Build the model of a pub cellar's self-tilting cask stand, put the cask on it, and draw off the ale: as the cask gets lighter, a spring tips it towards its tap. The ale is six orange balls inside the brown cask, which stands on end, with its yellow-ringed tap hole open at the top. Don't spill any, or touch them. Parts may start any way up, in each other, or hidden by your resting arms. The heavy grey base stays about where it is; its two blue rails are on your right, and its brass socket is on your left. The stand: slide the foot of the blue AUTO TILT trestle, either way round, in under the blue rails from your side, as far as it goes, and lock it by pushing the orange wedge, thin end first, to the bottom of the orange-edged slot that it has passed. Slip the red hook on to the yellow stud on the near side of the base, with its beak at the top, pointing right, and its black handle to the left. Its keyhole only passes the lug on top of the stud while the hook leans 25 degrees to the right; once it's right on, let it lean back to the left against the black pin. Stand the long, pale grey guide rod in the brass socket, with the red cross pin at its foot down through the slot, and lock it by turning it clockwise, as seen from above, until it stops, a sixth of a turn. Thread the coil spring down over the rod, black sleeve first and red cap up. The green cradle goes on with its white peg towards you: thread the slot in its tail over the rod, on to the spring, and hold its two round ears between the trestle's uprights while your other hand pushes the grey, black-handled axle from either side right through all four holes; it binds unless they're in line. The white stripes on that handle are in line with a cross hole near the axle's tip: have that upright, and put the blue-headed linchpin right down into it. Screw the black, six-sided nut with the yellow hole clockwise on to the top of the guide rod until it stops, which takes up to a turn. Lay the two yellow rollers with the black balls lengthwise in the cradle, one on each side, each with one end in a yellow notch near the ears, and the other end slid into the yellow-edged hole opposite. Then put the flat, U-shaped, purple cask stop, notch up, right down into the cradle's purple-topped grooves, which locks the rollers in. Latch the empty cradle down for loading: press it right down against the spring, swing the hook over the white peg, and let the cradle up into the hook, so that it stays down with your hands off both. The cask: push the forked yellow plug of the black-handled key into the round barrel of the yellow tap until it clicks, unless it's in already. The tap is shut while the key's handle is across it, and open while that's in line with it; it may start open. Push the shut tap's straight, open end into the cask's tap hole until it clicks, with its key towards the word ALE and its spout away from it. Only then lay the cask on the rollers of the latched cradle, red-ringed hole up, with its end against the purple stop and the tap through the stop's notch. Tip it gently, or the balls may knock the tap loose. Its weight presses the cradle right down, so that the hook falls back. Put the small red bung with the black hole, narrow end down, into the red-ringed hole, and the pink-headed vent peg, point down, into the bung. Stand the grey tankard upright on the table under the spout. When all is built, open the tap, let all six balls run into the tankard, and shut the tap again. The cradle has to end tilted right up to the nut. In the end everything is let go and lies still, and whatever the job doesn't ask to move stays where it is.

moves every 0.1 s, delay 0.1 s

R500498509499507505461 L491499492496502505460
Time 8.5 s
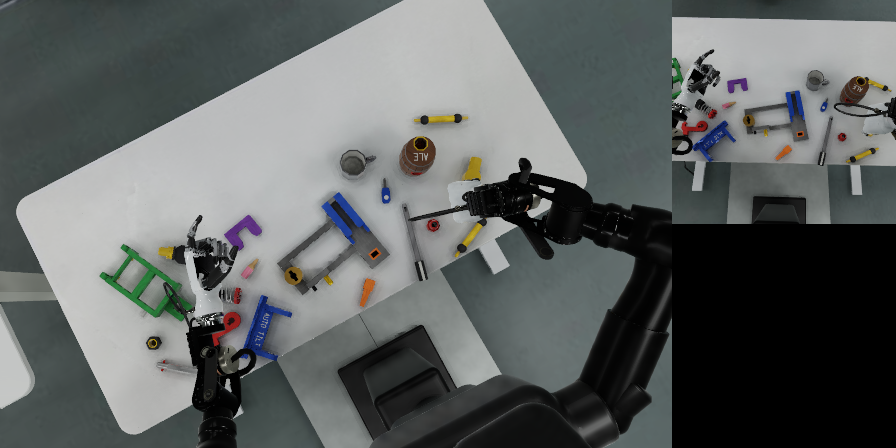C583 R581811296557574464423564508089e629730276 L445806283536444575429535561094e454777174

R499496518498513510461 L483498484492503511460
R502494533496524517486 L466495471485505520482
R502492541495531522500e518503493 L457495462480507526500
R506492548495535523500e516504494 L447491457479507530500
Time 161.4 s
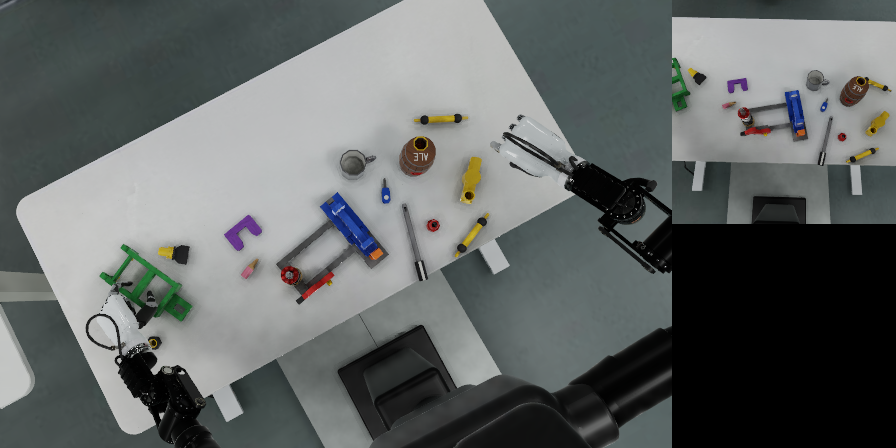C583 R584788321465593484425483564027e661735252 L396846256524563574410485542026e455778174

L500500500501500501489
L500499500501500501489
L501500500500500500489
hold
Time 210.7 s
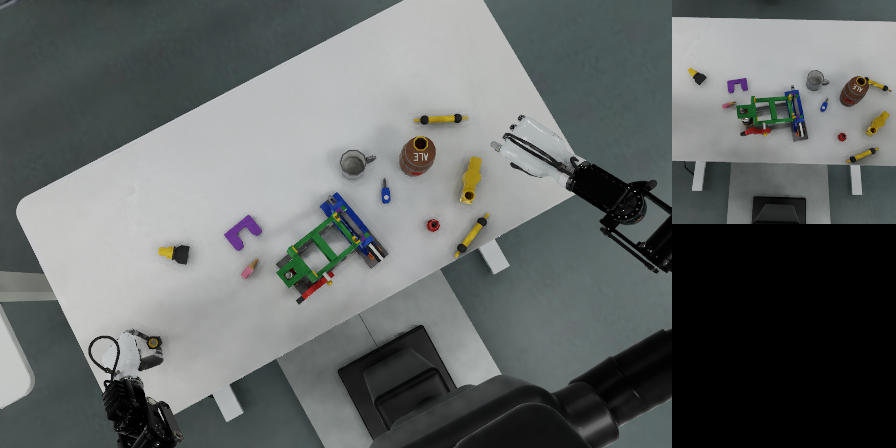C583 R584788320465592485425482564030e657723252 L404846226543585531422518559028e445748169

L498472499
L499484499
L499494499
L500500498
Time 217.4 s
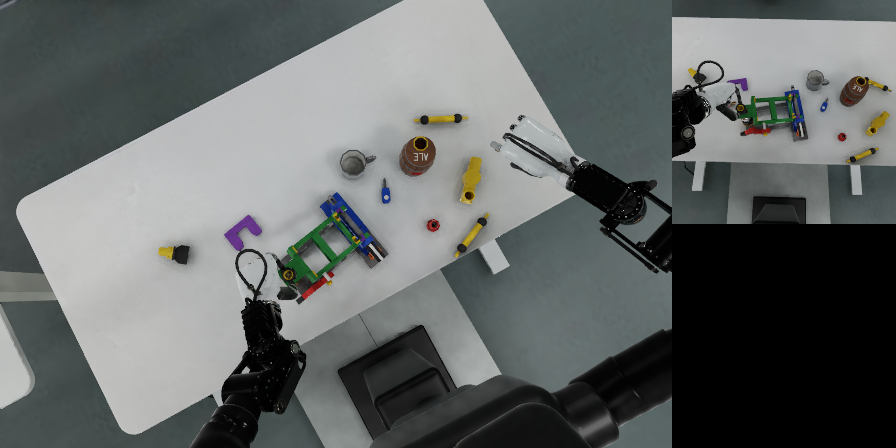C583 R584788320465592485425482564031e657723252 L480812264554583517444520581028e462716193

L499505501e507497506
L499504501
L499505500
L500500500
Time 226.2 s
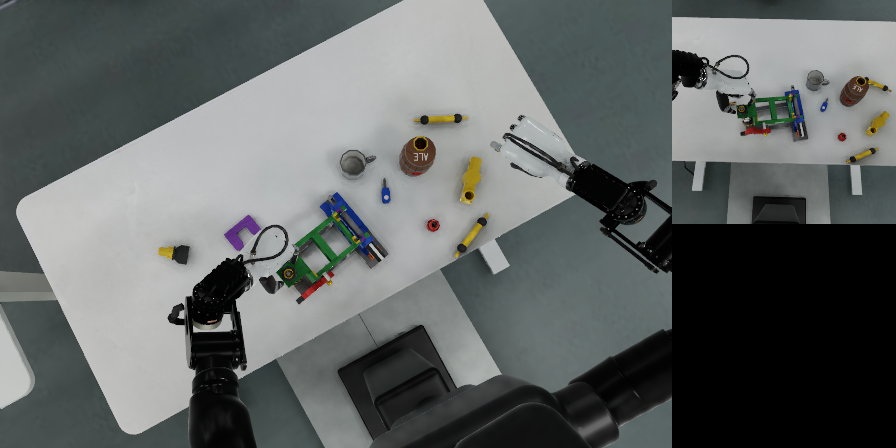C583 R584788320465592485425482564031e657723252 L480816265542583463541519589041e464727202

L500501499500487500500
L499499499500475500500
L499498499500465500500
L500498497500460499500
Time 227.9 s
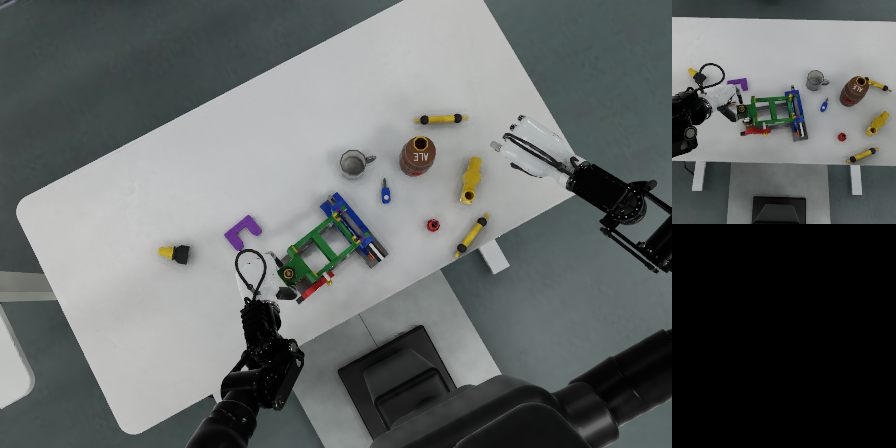C583 R584788320465592485425482564032e657723252 L480816264554583514448520583041e461719193

L496498502501513501460
L495500501501502500460
L498500500500500500475
L499500500500500500475
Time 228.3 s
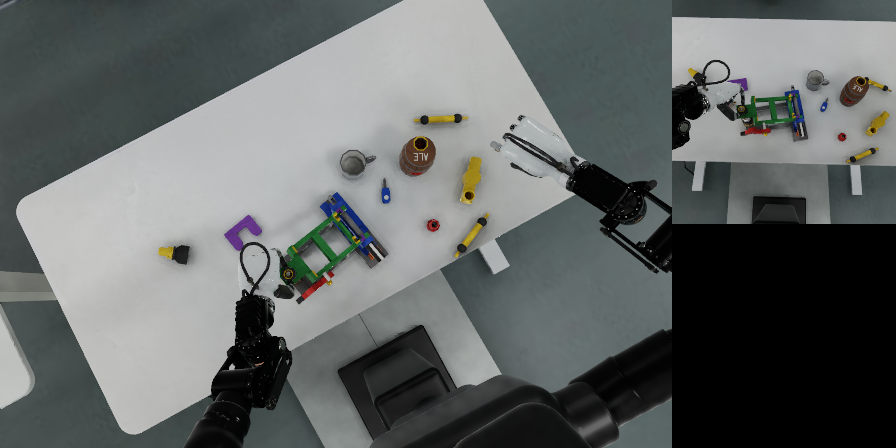C583 R584788320465592485425482564032e657723252 L480816264555583506462519590030e460719193

L499500500500500500475
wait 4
L499500500500506500490
L499500500500513500490
L499501500500521500490
L499501500500526500490
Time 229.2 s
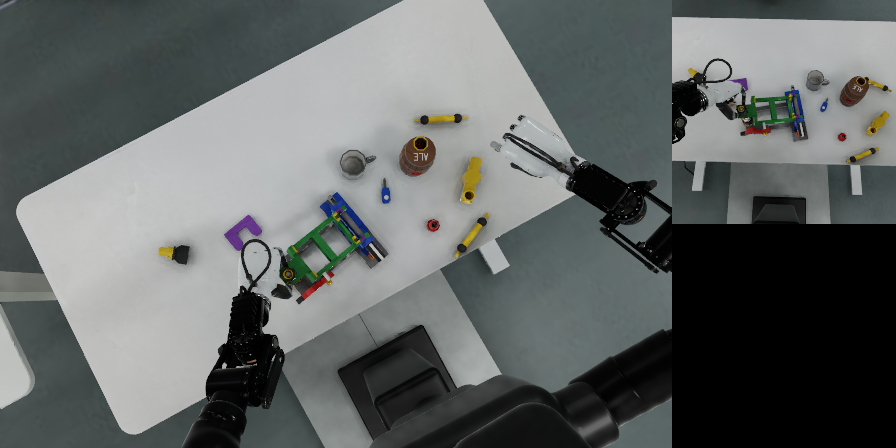C583 R584788320465592485425482564032e657723252 L480816264556583498476519595029e460720193

L499501501500527500490
L500501502500528500490
L500502501500528500490
L500502501500528501490
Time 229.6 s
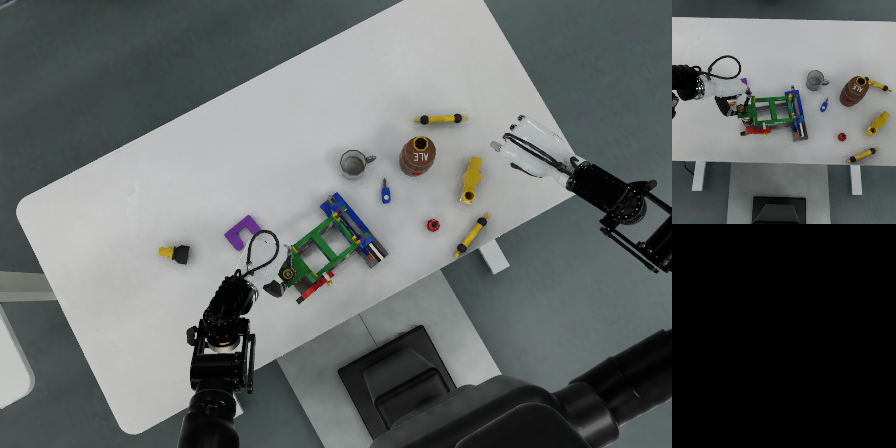C583 R584788320465592485425482564032e657723252 L480815264550583476517518597029e460724196

L501502501499527501490
L502502501499526500490
L503502500502516503490e477542486
L500500502503506500490e482528486
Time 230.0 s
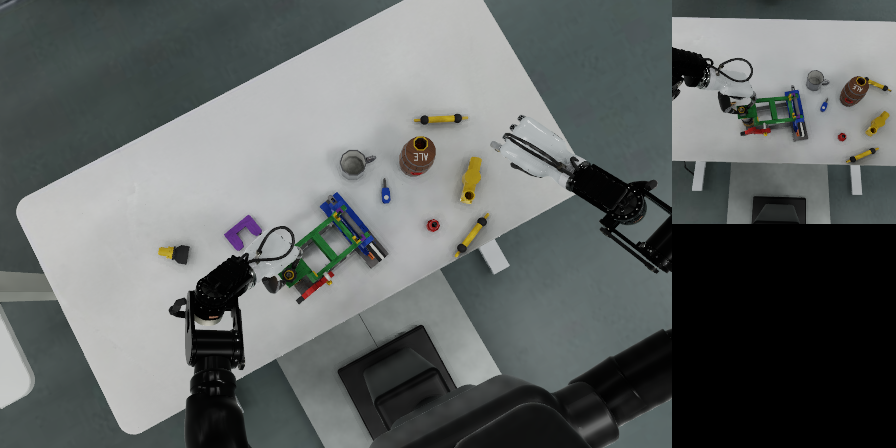C583 R584788320465592485425482564032e657723252 L481816264535584458551520584029e461732200

hold
hold
hold
hold
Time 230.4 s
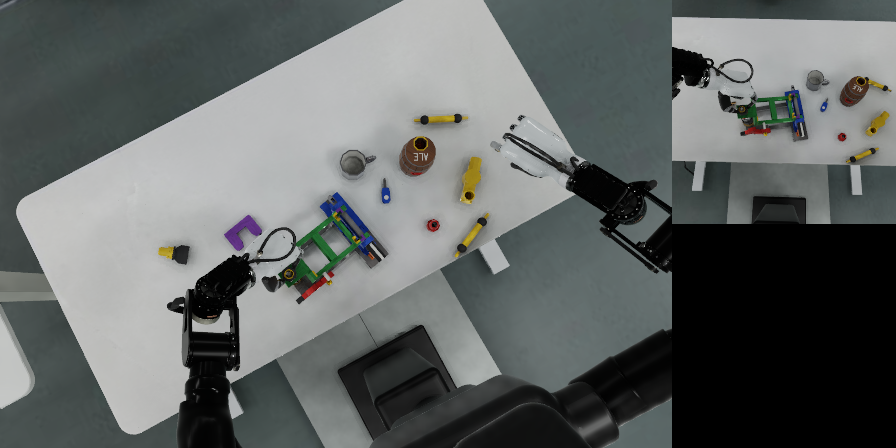C583 R584788320465592485425482564032e657723252 L481816264534585459553518583029e457738197

L501500499500500500523
L500500499500500500523
L500500500500500500514
L500500501500500500505
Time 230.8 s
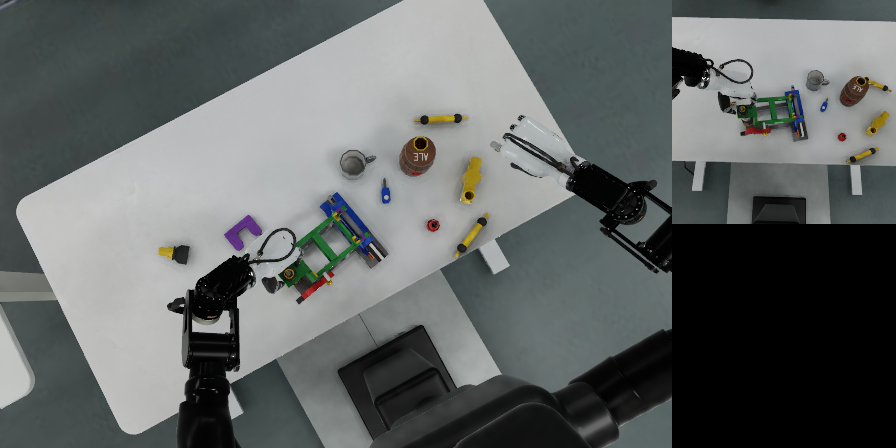C583 R584788320465592485425482564032e657723252 L481816264534585459553518583040e457738197

hold
hold
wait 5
L500500500500492500500
L500500500500484500500
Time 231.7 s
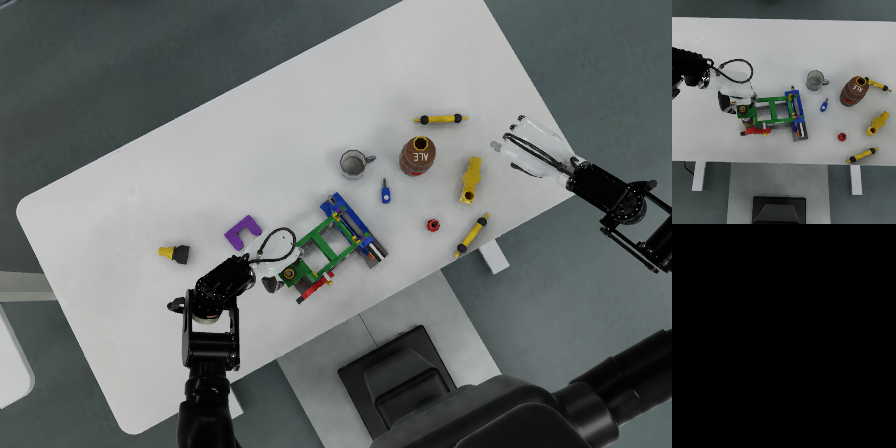C583 R584788320465592485425482564032e657723252 L481816264535585460551519584041e456738196

L499499499500473500500
L498498499500464500500
L498499497500463500500
L499500496500477500500
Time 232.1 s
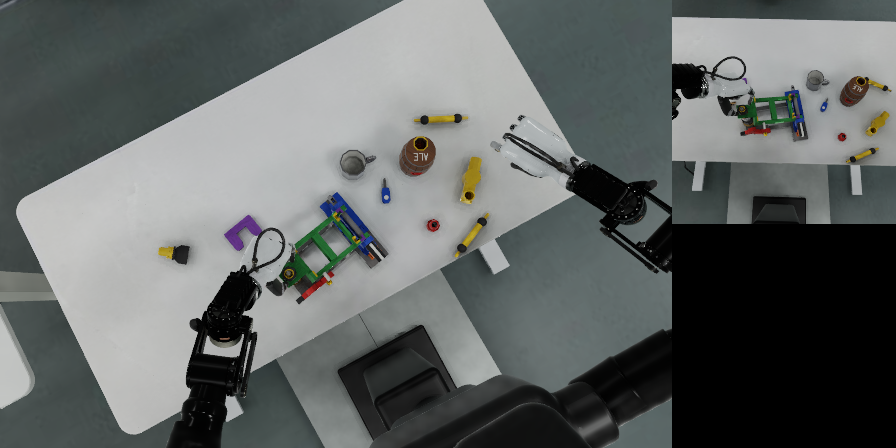C583 R584788320465592485425482564032e657723252 L480816265549585479510518598041e452737188

L500500496500475500500
L499499500500467500500
L501500497500467500500
L501500498500476500500
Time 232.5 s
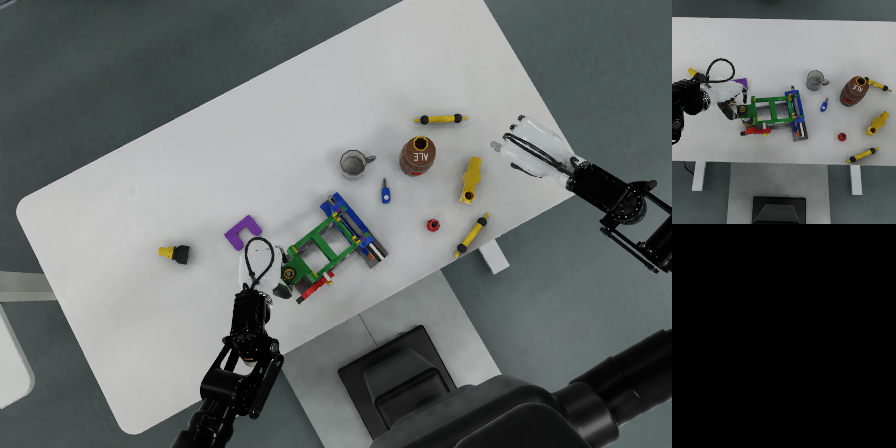C583 R584788320465592485425482564032e657723252 L479816265553585502467518593041e450737185

L503501497499485499500
L502500499500493500460e505490507
L500499500500499501460
L500499500500500500476
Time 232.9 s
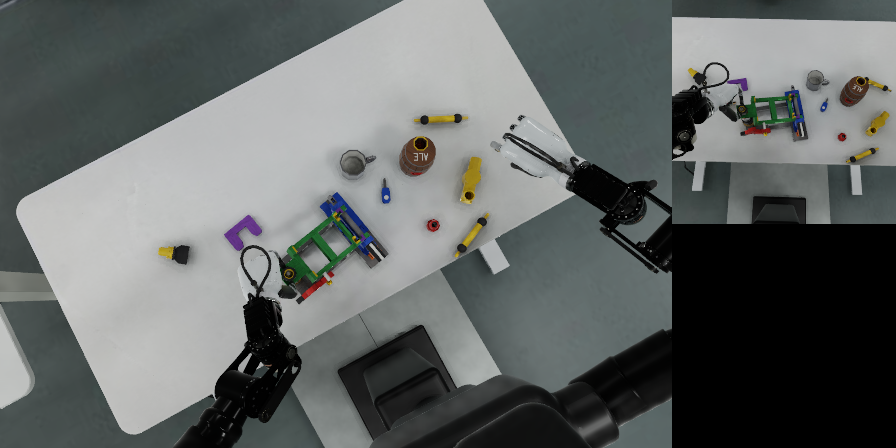C583 R584788320465592485425482564032e657723252 L480816264552585512450518585029e451735187

L500500500500500500476
L500500500500500500476
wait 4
L500500500500507500490
L500500500500513500490
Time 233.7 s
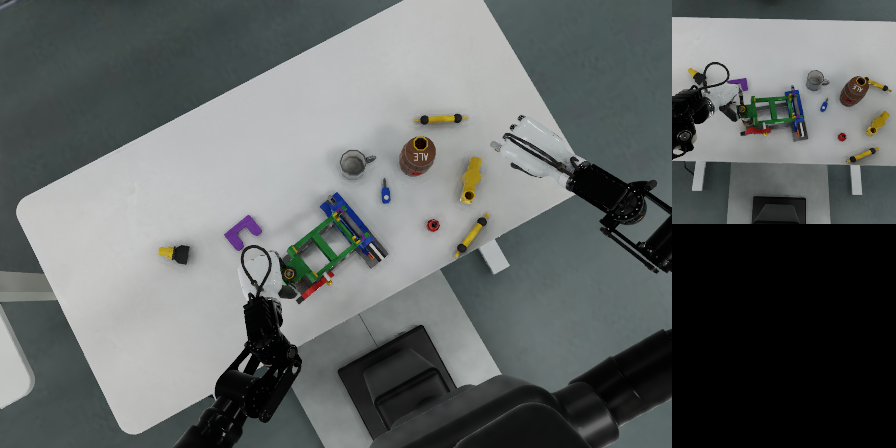C583 R584788320465592485425482564032e657723252 L480816264552585511452518586028e451735187

L497500500500520500490
L498500500500526500490e501493499
L498500500500527500490e503494503
L498500501500528501490
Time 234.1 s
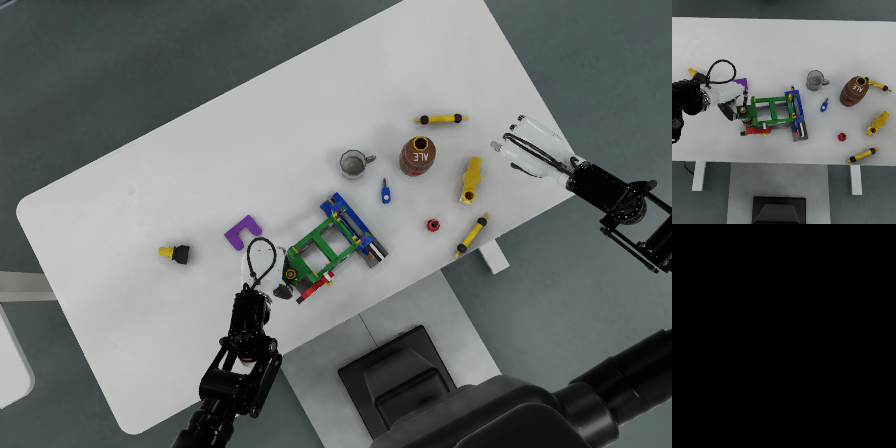C583 R584788320465592485425482564032e657723252 L481816264552585490489519598028e451734186

L498500501500528500490
L498500501500528500490
L499501502500526500490
L500500502500525500490
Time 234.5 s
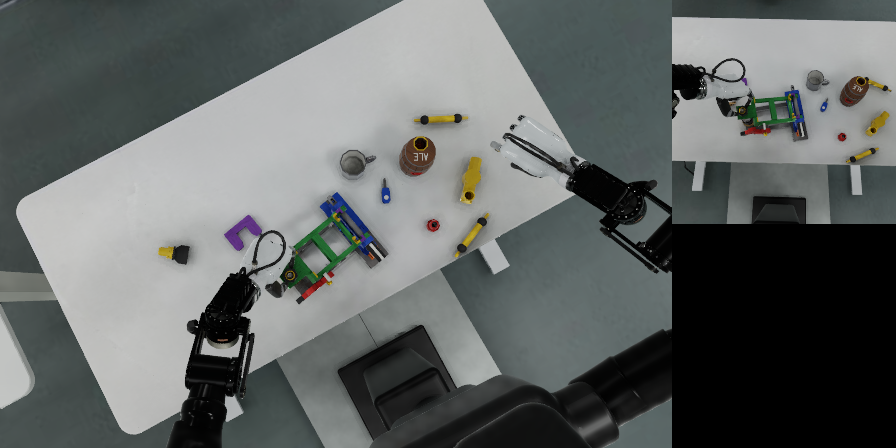C583 R584788320465592485425482564032e657723252 L481816264545584471525519595028e453734190

L499500501500519501490
L499500502500513501490
L500500502501506500490
hold
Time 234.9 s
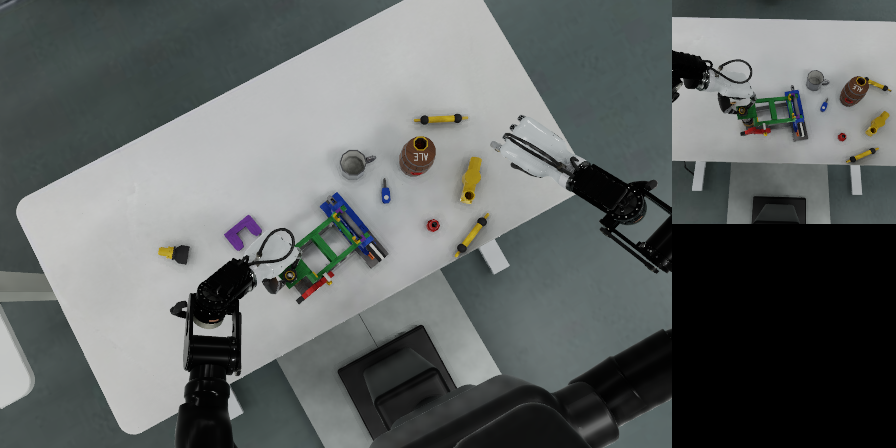C583 R584788320465592485425482564032e657723252 L481817264536585461548519585028e457736196

hold
hold
hold
L499500500500500500524
L499500500500500500524
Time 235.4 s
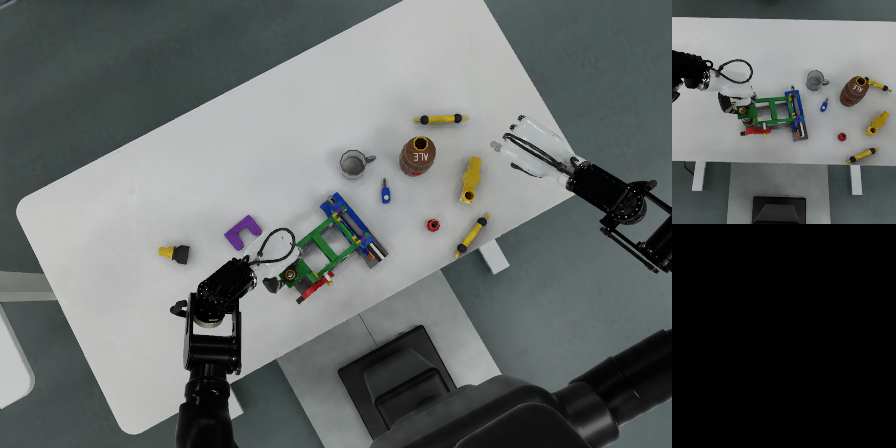C583 R584788320465592485425482564032e657723252 L481817264536585461549518585029e457736197

L500500500500500500514
L500500500500500500505
hold
hold
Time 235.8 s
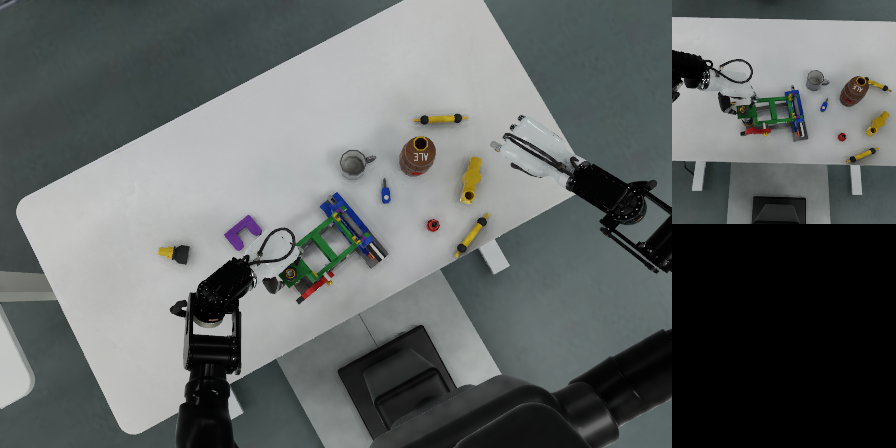C583 R584788320465592485425482564032e657723252 L481816264536585461549518585041e456736196

hold
L499500500500493500500
L499500500500486500500
L500500498499475500500
L500499499500465500500
L500499497500460500500
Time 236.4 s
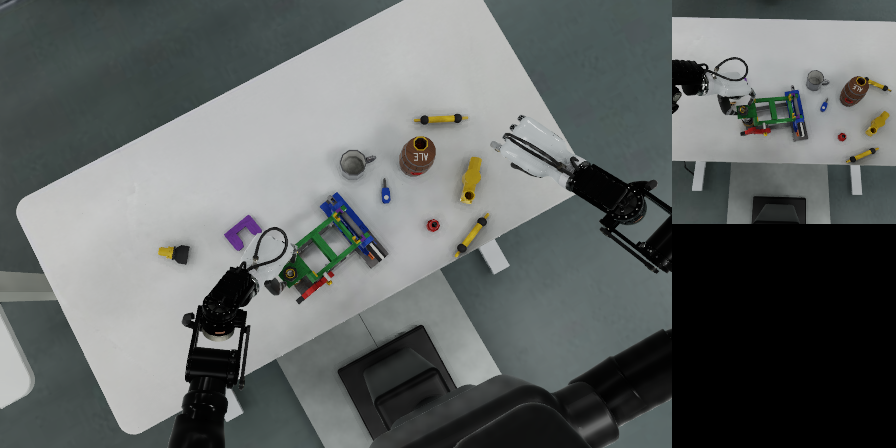C583 R584788320465592485425482564032e657723252 L480817265546585474521518596041e453735191

L501499497500460499500
L502501496499475499500
L502501496499481500500
L500500499500474500500
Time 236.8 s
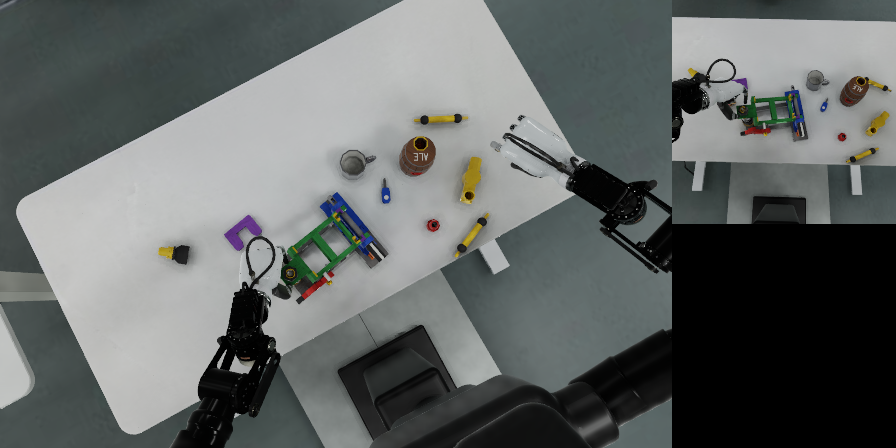C583 R584788320465592485425482564032e657723252 L480816265553585498474518595041e451735185

L504501498499480499500
L505501498499488500500
L503501499500494500500e506490507
L503501499e505490505
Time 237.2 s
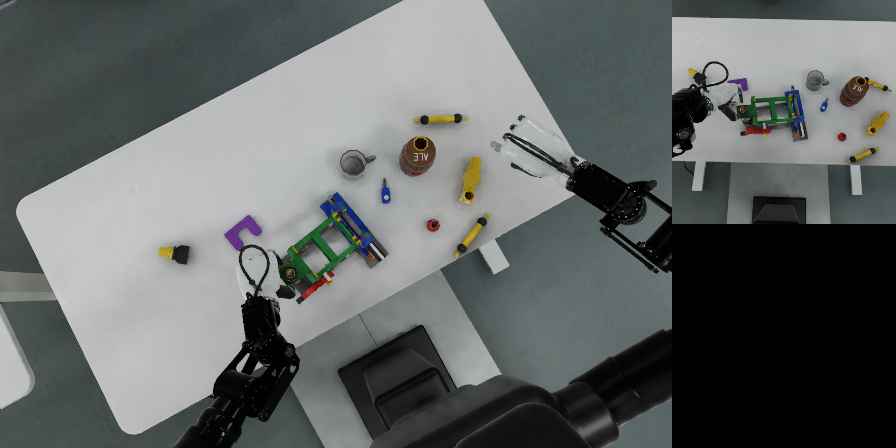C583 R584788320465592485425482564032e657723252 L479816264552585512450518585041e451735187

hold
L502500500
L502500500
L502500500
hold
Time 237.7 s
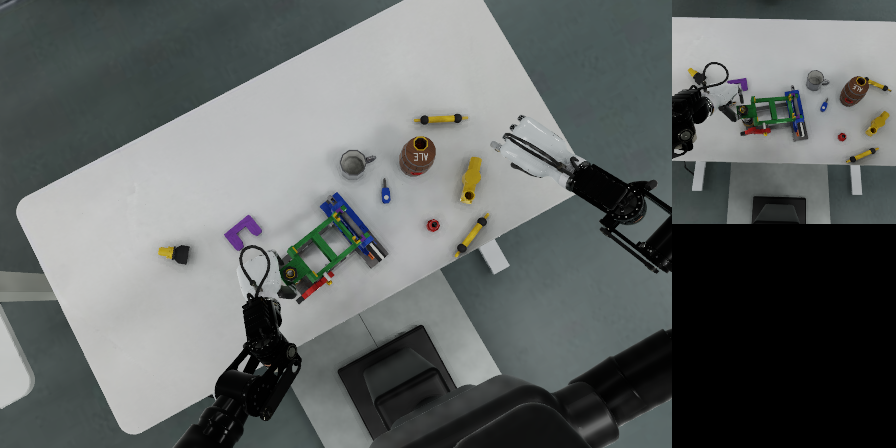C583 R584788320465592485425482564032e657723252 L479816264552585513450518584041e452732188

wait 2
L501500500500498500500
L502501500500496500500
L502501500500498500460
L501500500500499500460e504493504
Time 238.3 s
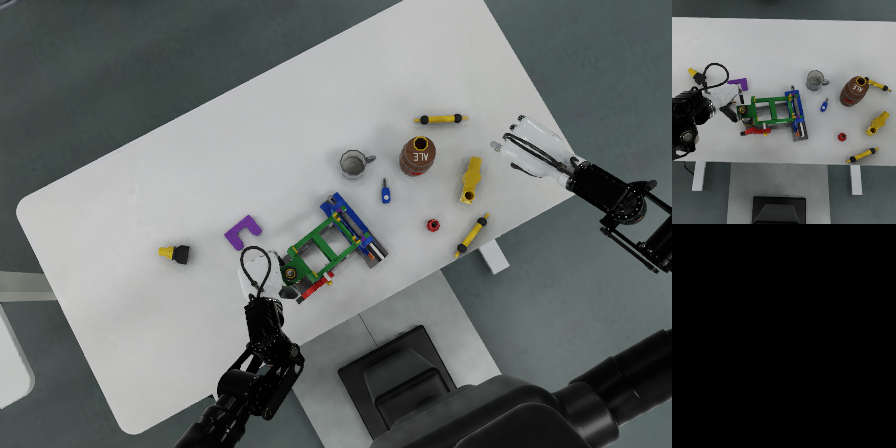C583 R584788320465592485425482564032e657723252 L480817264551585514448518583035e452732188

L500500500500499500477e504493503
L500499500500500501477
L500500500500500500477
hold
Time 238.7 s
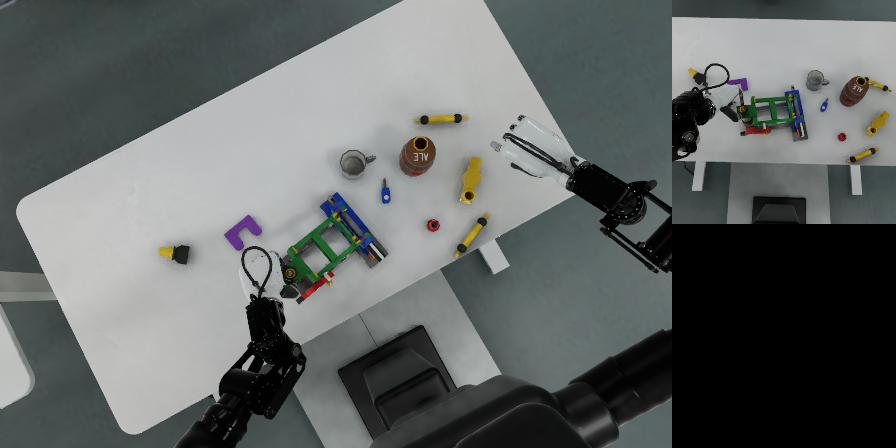C583 R584788320465592485425482564032e657723252 L480817264551585514447518583028e453731189

hold
hold
hold
L498500500500502500490
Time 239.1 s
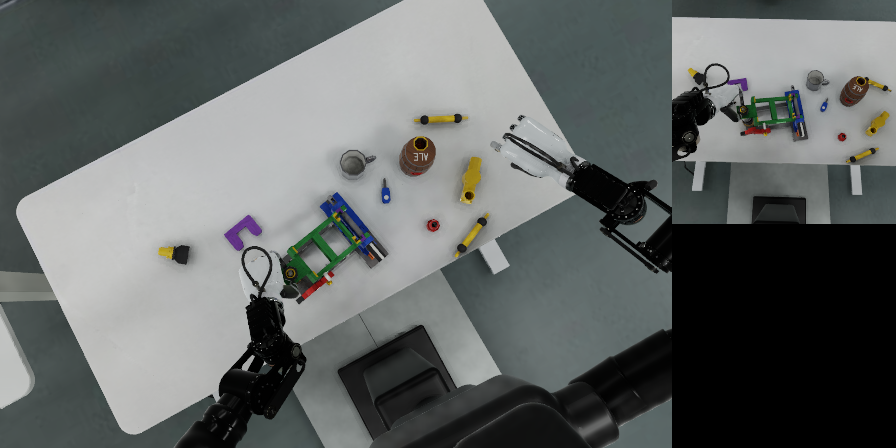C583 R584788320465592485425482564032e657723252 L480817264551585514447518583028e453731189

L497500499500504500490
L497500499500514500490
L498500500500524501490e502490498
L497500500500528501490e503491500
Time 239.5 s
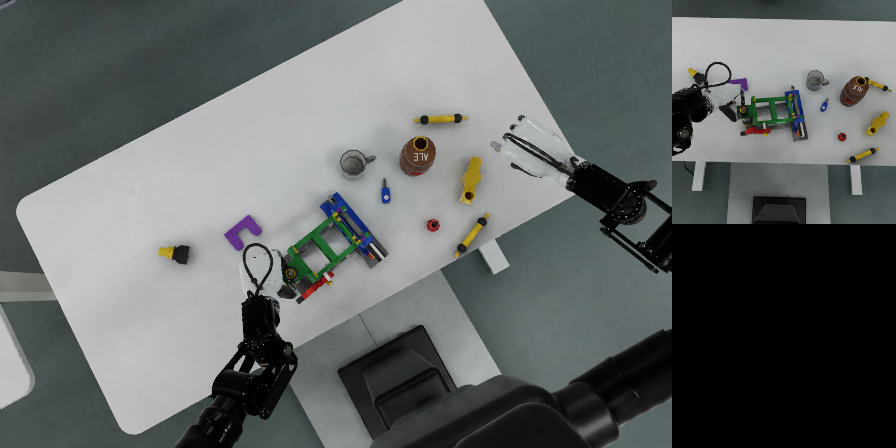C583 R584788320465592485425482564032e657723252 L480817264553584506461518590028e453730188

L497500500500531501490
L498500501499531500490
L498501501500531500490
L499501502500530500490
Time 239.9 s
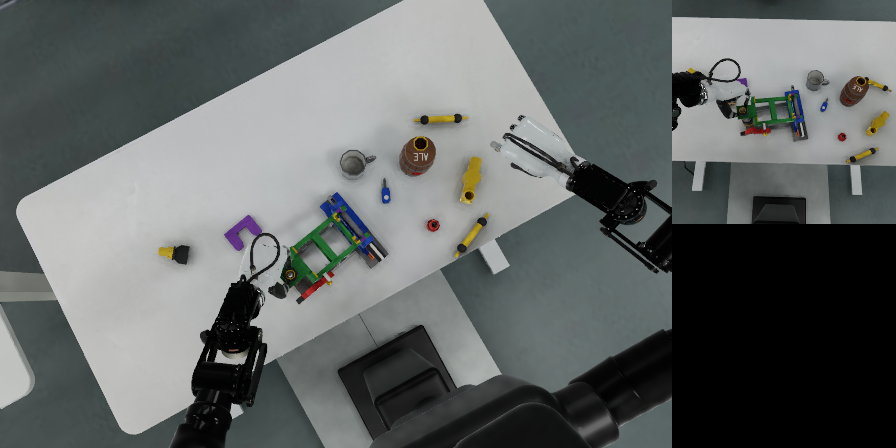C583 R584788320465592485425482564032e657723252 L480817264550585481506518598028e454729190

L499500501500529501490
L500500500500500500490
L500500500500500500490
L499499497500508500490
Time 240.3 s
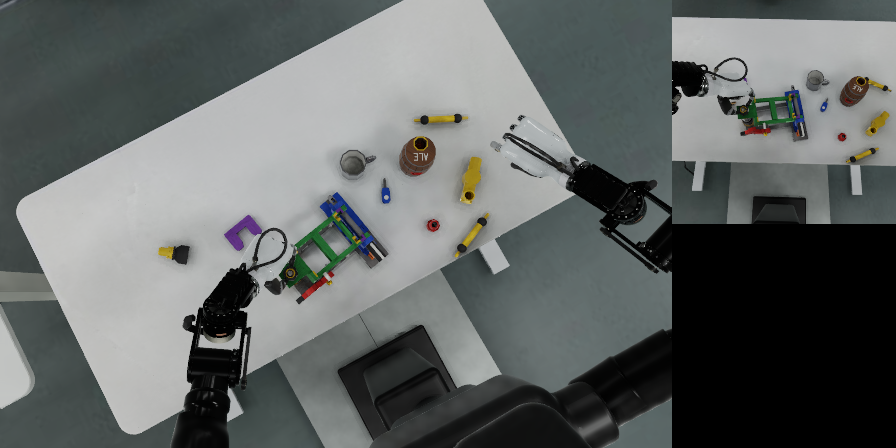C583 R584788320465592485425482564032e657723252 L480817265544585471528518594028e456731193

L500499500500504500490
hold
L500499499500500500525
L500499499500500500525
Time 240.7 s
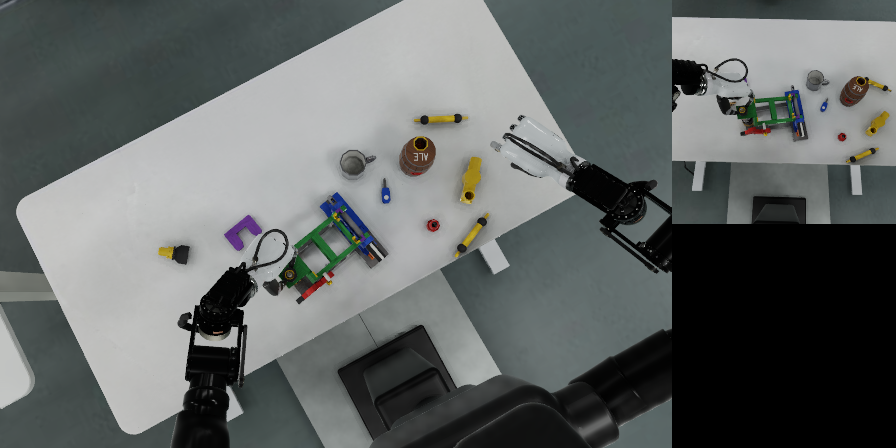C583 R584788320465592485425482564032e657723252 L480817264543585469533518593028e456732194

L500499500500500500515
L500500500500500500505
hold
hold
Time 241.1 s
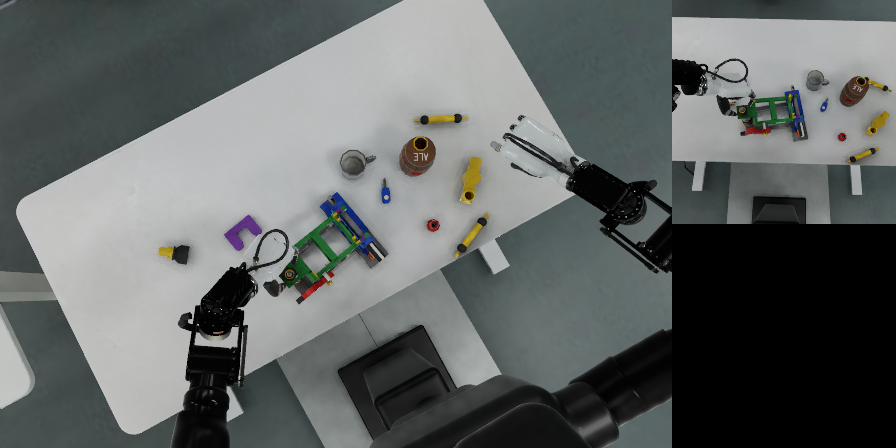C583 R584788320465592485425482564032e657723252 L480817264543585469533518593042e456731194

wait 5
L497490501
L495481503
L494478505
L495481505
L498489503
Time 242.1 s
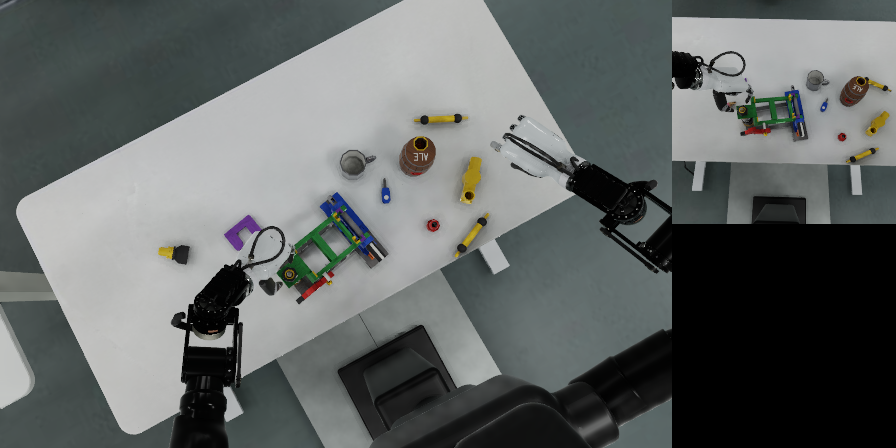C583 R584788320465592485425482564032e657723252 L479810265542585468533518593042e456729193

L500496502
hold
hold
L500491500
L500482500
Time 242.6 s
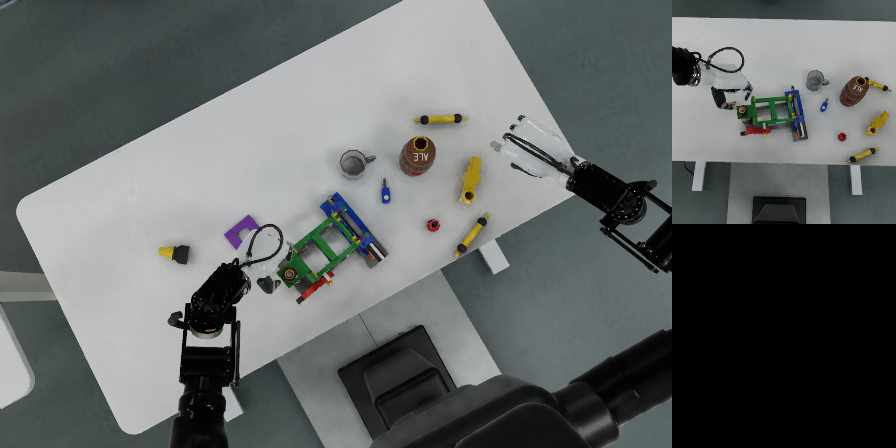C583 R584788320465592485425482564032e657723252 L478808265542585468533518593042e457727193

L500472501
L501468500
L501473501
L500481501
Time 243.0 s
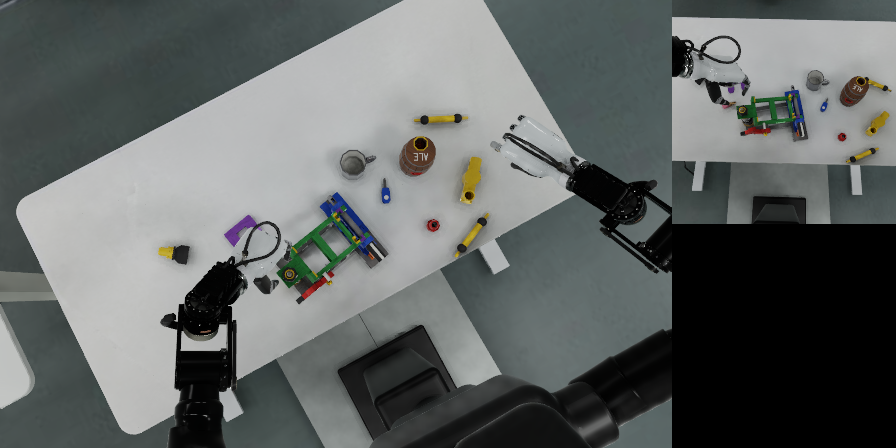C583 R584788320465592485425482564032e657723252 L478797265542585468533518593042e457723191

L500491500
L500497500
L500500500
hold
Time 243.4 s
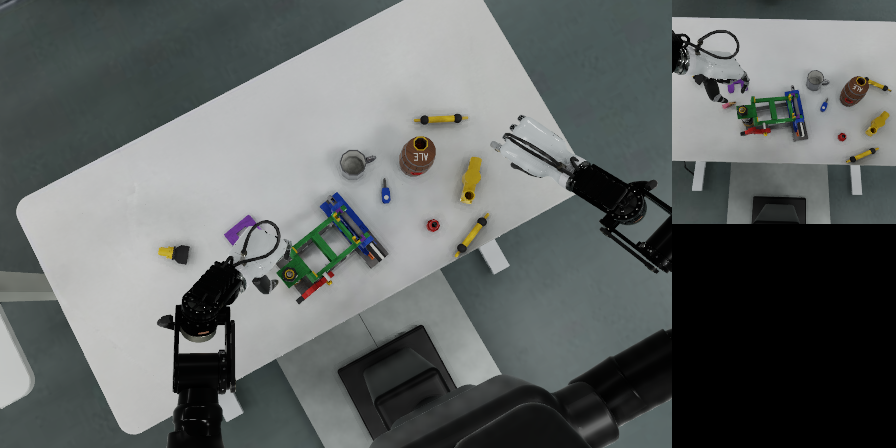C583 R584788320465592485425482564032e657723252 L478794265543585469533518593042e458721190

hold
L501505498501505505505
L503510495503510511505
L507519490505517519500
L508525487507523524500
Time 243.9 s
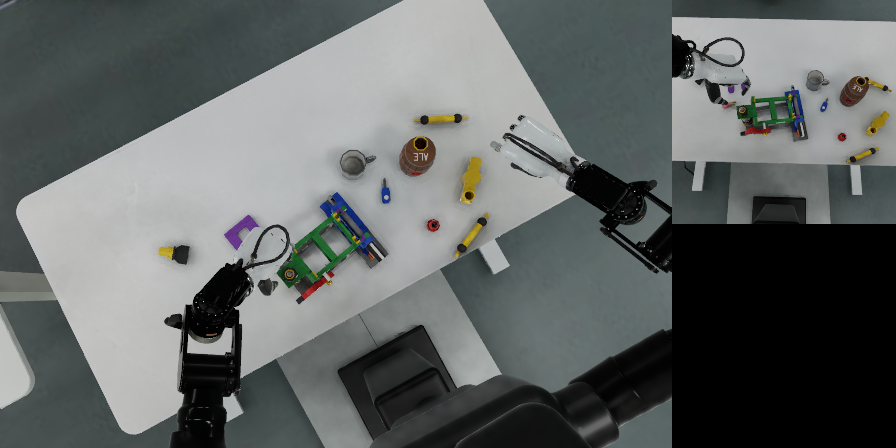C583 R584788320465592485425482564032e657723252 L479797264528590468540519590043e458719190

L511528485507526527500
L511529485507526528500
L512529484507527528500
L511530483507527528500
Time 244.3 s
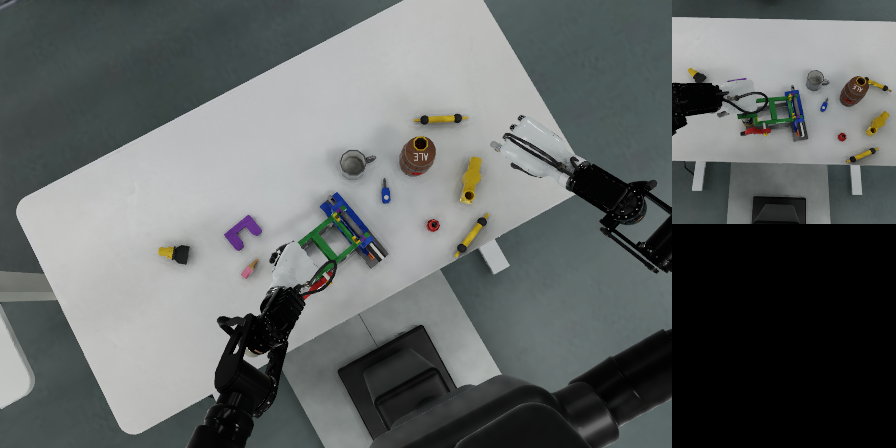C583 R584788320465592485425482564032e657723252 L481808259479595478560531574043e462716192

L512530483507527528500
L512531482507527528500
L512532482506527528500e523521534
L512533481506527528500e524534537
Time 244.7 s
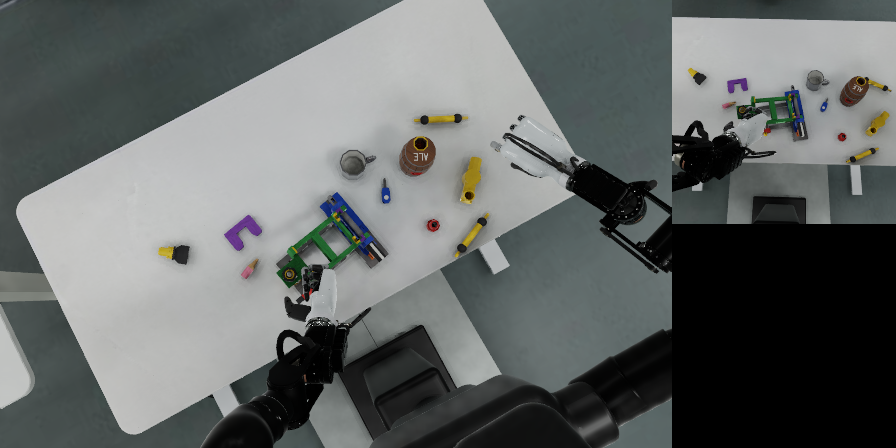C583 R584788320465592485425482564032e657723252 L485820254437577506567551553043e469716201

L513532482506525525500
L500500500500500500500
L500500500500500500500
L496499503504504508500
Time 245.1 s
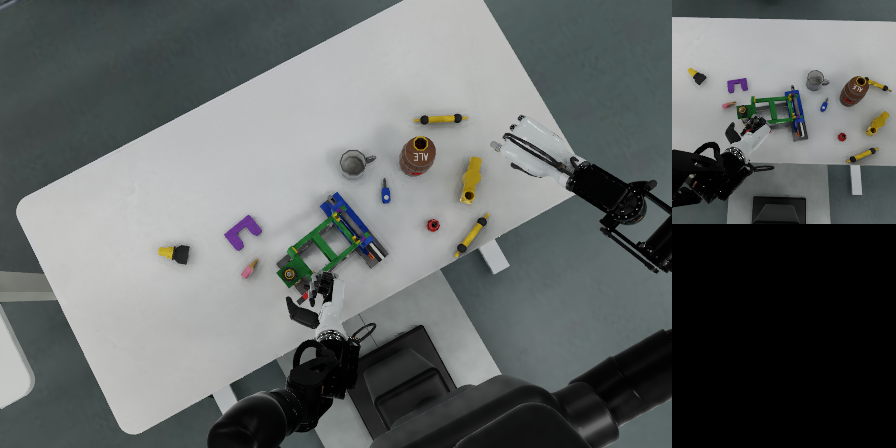C583 R584788320465592485425482564032e657723252 L484822254426564520564559550043e473721206

L500497502501502502500
hold
hold
hold
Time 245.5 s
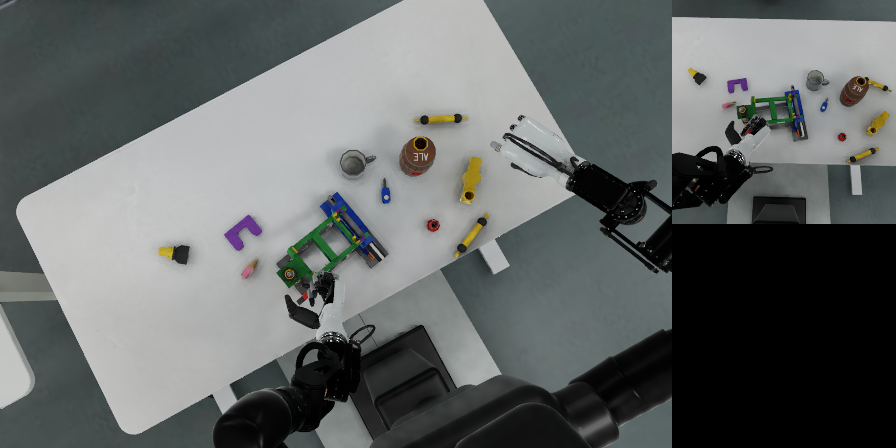C583 R584788320465592485425482564032e657723253 L484821255424561523563560549044e475722208

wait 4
R489504496500498500466 L506500496498503503500
R478508491500497500466 L512499491497506506500
R461515481501494499493 L518499489497508507500
R448520475502492499500 L520498489496508508500
